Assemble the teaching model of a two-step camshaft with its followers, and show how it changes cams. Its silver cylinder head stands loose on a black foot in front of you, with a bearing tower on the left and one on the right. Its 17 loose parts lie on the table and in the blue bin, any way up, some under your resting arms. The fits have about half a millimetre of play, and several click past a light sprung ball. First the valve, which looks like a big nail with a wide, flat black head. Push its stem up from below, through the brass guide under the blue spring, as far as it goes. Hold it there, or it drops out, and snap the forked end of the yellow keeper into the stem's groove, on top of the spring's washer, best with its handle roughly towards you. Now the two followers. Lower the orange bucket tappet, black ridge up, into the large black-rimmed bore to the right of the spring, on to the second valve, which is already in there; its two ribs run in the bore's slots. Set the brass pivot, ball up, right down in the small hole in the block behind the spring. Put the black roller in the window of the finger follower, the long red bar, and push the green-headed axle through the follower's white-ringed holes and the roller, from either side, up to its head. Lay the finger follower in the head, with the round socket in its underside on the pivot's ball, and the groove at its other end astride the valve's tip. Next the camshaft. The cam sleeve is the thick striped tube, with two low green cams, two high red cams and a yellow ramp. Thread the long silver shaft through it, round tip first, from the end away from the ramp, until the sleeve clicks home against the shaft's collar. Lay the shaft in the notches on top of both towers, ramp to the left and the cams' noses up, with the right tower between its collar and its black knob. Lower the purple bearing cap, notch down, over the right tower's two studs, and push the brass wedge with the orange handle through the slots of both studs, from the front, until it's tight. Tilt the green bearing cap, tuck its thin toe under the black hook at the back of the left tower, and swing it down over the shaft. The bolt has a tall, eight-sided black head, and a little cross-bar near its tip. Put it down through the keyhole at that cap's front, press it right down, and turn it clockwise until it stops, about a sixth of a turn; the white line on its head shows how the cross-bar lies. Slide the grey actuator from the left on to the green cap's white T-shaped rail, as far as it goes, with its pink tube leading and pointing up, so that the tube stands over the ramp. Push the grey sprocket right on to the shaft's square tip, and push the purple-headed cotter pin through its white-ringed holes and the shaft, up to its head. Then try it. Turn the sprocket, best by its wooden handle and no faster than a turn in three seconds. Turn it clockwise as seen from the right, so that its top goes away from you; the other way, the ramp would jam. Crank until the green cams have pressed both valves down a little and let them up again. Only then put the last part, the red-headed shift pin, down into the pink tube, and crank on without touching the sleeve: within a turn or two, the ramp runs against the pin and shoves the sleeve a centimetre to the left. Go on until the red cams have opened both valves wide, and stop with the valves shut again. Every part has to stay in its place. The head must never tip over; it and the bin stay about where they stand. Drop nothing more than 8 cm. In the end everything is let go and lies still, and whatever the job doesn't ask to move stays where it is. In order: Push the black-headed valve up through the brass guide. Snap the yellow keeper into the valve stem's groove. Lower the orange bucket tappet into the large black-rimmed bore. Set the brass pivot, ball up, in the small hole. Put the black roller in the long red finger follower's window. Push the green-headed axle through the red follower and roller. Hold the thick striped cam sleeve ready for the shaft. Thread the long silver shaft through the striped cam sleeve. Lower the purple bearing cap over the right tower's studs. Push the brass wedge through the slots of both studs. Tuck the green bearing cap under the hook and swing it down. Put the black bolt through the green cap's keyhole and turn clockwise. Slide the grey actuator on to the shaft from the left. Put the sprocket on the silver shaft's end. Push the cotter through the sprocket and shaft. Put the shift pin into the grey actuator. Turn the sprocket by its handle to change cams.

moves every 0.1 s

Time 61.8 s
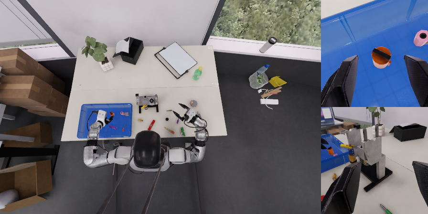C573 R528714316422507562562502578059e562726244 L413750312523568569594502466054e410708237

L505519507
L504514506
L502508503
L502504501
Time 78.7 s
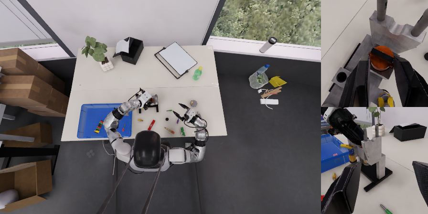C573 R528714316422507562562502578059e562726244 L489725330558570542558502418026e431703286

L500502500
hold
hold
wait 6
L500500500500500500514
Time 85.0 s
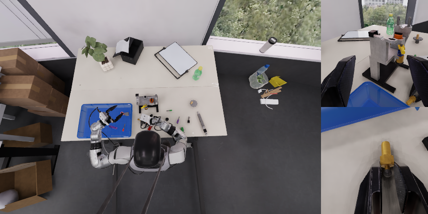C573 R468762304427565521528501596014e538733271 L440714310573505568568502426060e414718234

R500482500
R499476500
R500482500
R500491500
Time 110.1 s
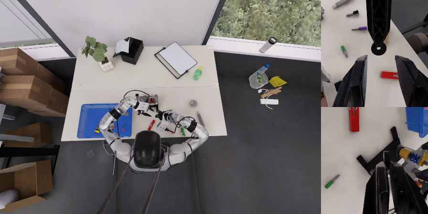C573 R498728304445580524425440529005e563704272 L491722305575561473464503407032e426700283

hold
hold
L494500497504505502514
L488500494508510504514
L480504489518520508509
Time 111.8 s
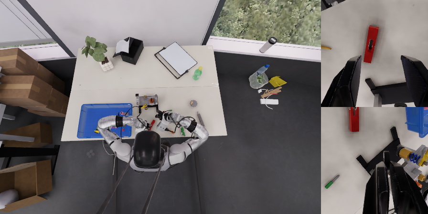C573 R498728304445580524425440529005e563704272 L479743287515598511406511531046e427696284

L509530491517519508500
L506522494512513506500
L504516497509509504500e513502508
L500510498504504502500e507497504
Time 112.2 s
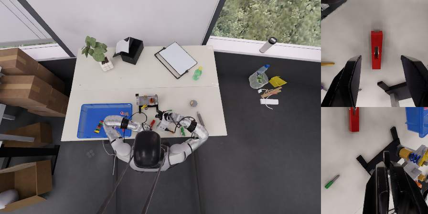C573 R498728304445580524425440529005e563704272 L482749286512597523411500547046e432699287

L500507497
L499506496
L499505497
L499504497
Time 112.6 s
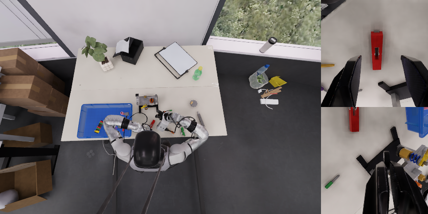C573 R498728304445580524425440529005e563704272 L482750286512596524412499547046e433699288

L499504497
L499503497
L500502498
hold
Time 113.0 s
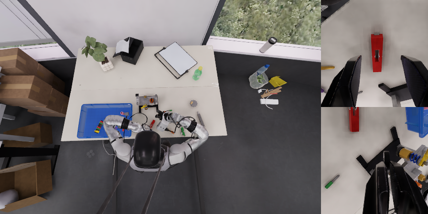C573 R498728304445580524425440529005e563704272 L482751285512597523412499548046e433699288

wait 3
L502511502
L505523505500501499500
L504527508
L503523509
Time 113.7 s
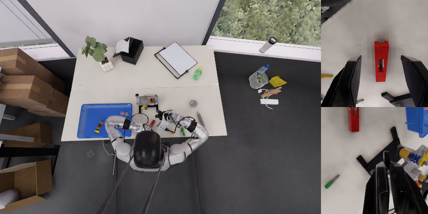C573 R498728304445580524425440529005e563704272 L483758286513597522412501548046e434703288

L501516507
L501512505
L500507503
L501503501
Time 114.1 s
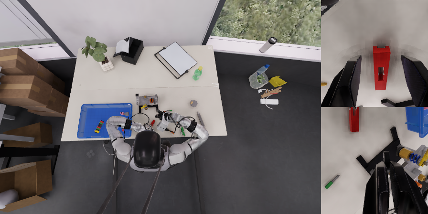C573 R498728304445580524425440529005e563704272 L484762287513596523412500548046e435705288

L500500501500500500461e502496502
L500500501500500500461
L500500501500500500475
L499500500500500500490
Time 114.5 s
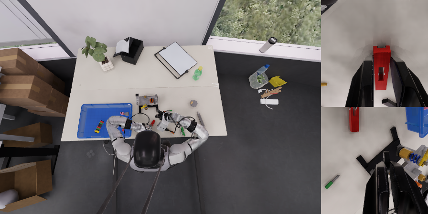C573 R498728304445580524425440529005e563704272 L484762288513596523413500549018e435705288

L499500500500500500490
L499500500500500500490
L499495500
L499490500
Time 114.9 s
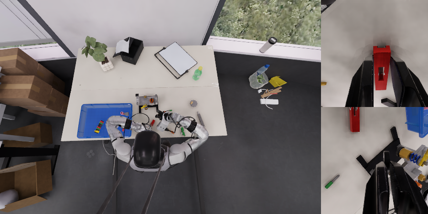C573 R498728304445580524425440529005e563704272 L484761288513596524413500548018e435704288

L501481500
L502476499
L502482499
L501491499
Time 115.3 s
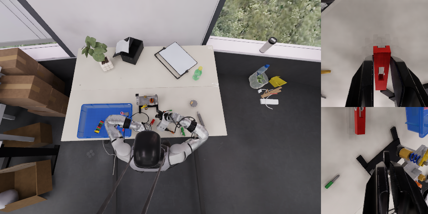C573 R498728304445580524425440529005e563704272 L484756288513596524413500549018e435700288

L501496500
L501497501
L501497501
L502497501
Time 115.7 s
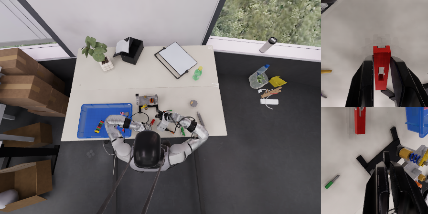C573 R498728304445580524425440529005e563704272 L484755288513596523413500549018e435700288

L501498501
hold
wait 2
R500494499501499504495 L498494500499499498490
R499487499503498509495 L495489501498499495490
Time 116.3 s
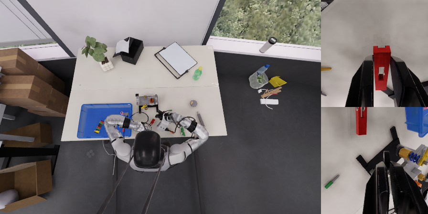C573 R498728304443579524427438529005e564704270 L483754288514596524412501548018e433699287

R499470498506496521495 L492478501495499489490
R498456498509494531495 L491470500494499484490
R498442496512493540495 L490462500492499480490
R497432495514491545495 L492459497491500478490
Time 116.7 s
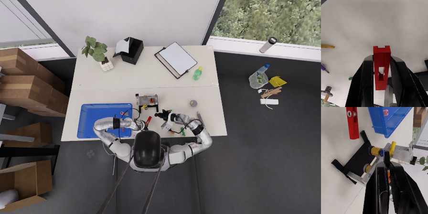C573 R498715303418551527453414519005e568706263 L478743290531593519412520544018e422691278

R499433495514492543495 L493455498489500475490
R500437495514492541495 L493453500489498473490
R501453495510494530495 L495449502488498469490
R502467496507496522495 L496446503487497467490
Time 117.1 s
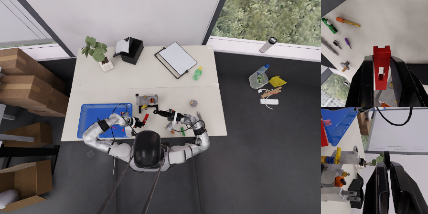C573 R498696302403507524493400502005e567712260 L475727290559580509423552537018e414684265

R502482497503498511495 L501443506485496462490
R501491498501499506495 L504440507484495458490
R500497499 L510441510483494455490
R500498498 L514442512483493455490
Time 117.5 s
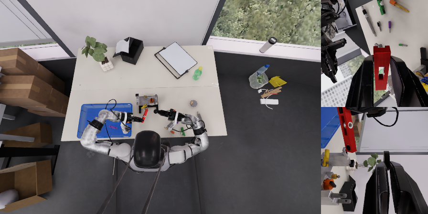C573 R498694302403500523500400500005e566714260 L478708292589545500456588520018e413684262

R500498498 L519450512485494458490
R500498498 L521457512486494461490e500516509
R499498498 L517470511490494471490e500515508
L514477509493495479490
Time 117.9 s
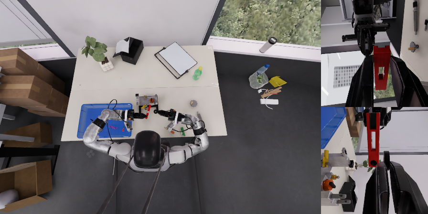C573 R498693301403499523501400500005e566714260 L485697295600506502493600502018e413689264

L507483506499497489490
L503493505498498494490
L499497504499499497490
L499497503
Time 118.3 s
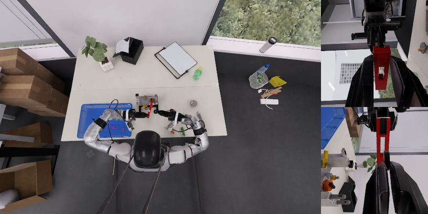C573 R498693301403499523501400500005e566714260 L486694295600500502500600502018e413689265

L499498502
L498498503
L498498503
L499499502
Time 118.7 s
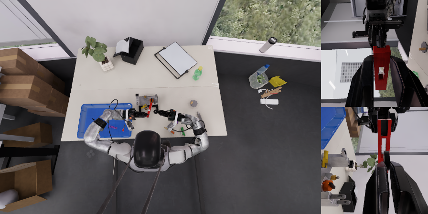C573 R498693301403499523501400500005e566714260 L486694296600499503501600501018e413690265

hold
hold
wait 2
R497500500
R495500501500501499495
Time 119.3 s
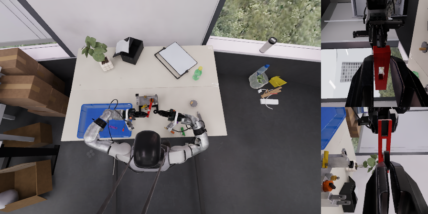C573 R497693301403499523501400501005e566714260 L486694296600499503501600501018e413690265

R492500501
R492501501
R491501501501502499495
R491501501
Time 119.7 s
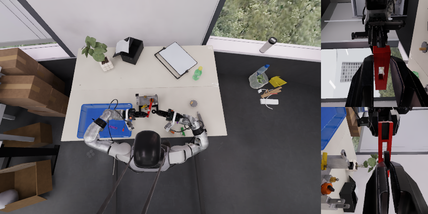C573 R495693301403500524500400501005e566714261 L486694296600499503501600501018e413690265

R494501501
R497500501
hold
hold
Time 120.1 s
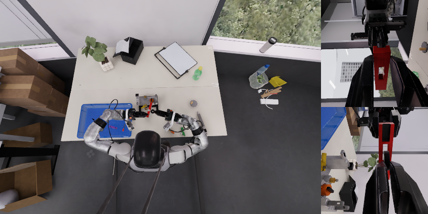C573 R494693302403501525499400501005e565714261 L486694296600499503501600501018e413690265

hold
hold
R499501500500500499495
hold
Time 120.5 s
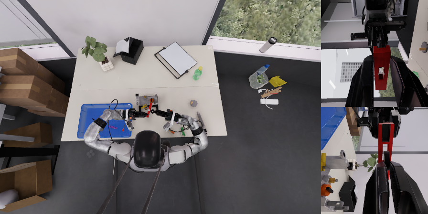C573 R494693302403501525499400500005e565714262 L486694296600499503501600501018e413690265

R498501500
R497501501
R496501501
R496501501
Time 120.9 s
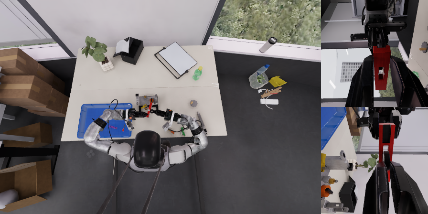C573 R493693302403501525499400500005e565714262 L486694296600499503501600501018e413690265

R497501501
hold
hold
hold
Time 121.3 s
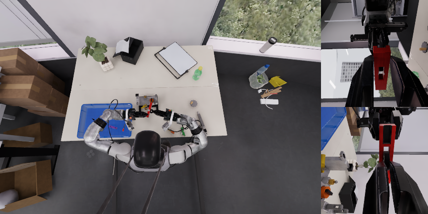C573 R492693302403501525499400500005e565714263 L486694296600499503501600501018e413690265

hold
R499500500
R497500501
R496500501
R496500501
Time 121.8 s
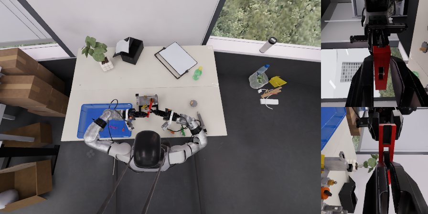C573 R491693302403501525499400500005e564714264 L486694296600499503501600501018e413690265

R496500500
R496500500
R496500501
R496500501
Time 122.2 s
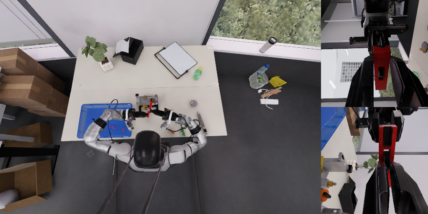C573 R490693303403501525499400500005e564715265 L486694296600499503501600501018e413690265

R497500501
hold
hold
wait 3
R500500500500500500514
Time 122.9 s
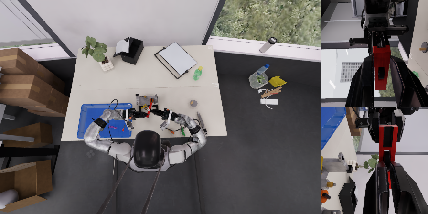C573 R489693303403502525498400501006e563715265 L486694296600499504501600501018e413690265

R500500500500500500505
R502500500
R503500499
R503500500
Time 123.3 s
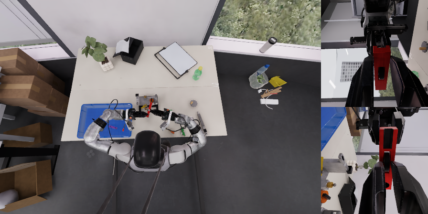C573 R489693303403502525498400500009e563715265 L486694296600499504501600501018e413690265

R503500501
R503500502499501500490
R503500502499501500490
R502500502499501500495
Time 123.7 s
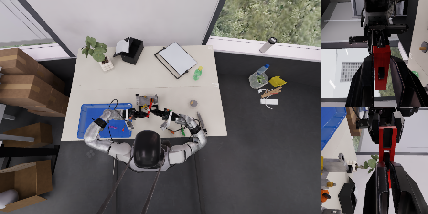C573 R490693302403502525498400500005e564715265 L486694296600499504501600501018e413690265

R502500501500501500495
R501500501500500500495
hold
hold
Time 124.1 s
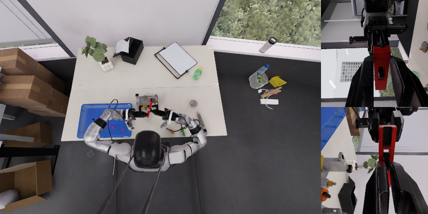C573 R490693303403501525499400500005e564715265 L486694296600499504501600501018e413690265

hold
hold
R499500500500499501495
R498500499500497502495
R497500498501495502495
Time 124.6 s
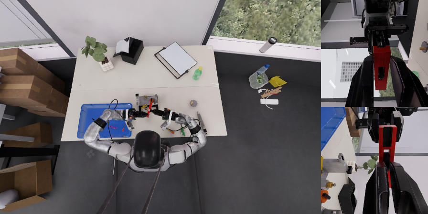C573 R490693303403501523500400500005e563715265 L486694296600499504501600501018e413690265

R496500498501495502495
R497500498501496502495
R498500498
hold
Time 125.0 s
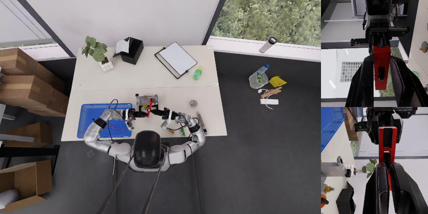C573 R489693303402499520501400500005e562715266 L486694296600499504501600501018e413690265

hold
hold
hold
R499500499
R498500499
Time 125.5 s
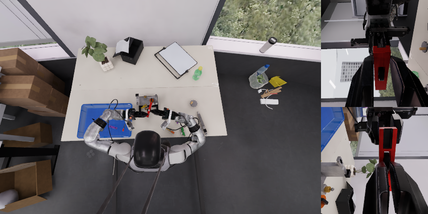C573 R489693303402499520501400500005e562716266 L486694296600499504501600501018e413690265

R499500499
R499500498
R499500498
R499500498
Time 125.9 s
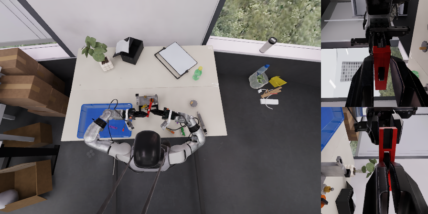C573 R489693303402498520502400500005e562716266 L486694297600499504501600501018e413690265

R499500498
R499500498
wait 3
R500500500
R500500502500501500495
R501500502500501500514
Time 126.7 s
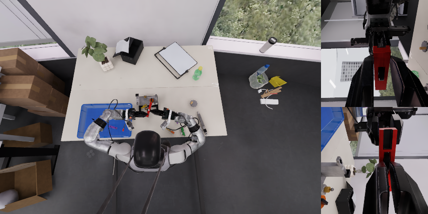C573 R489693303402498520502400500006e562716266 L486694297600499504501600501018e413690265

R501500502500501500510
R501499502500501500506
R501498502
R501498502
R501498502
R501498502
R501498502
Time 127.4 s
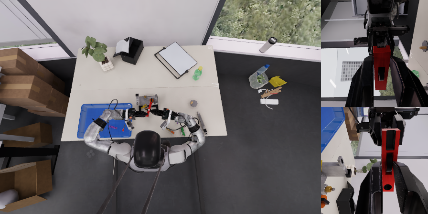C573 R489694303402499520501400500013e562716266 L486694297600499504501600501018e413690265

R500498501
hold
hold
hold
